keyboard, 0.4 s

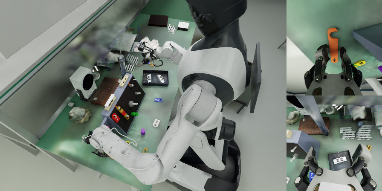R -27 787 952, -80 56 19, 25 3 97, 120. L -230 980 337, -10 99 7, 57 0 82, 36. Camera 995, 0 79 62, 100 0 0

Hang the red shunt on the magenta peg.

L> r23 w2 i4 q1 j1 z5
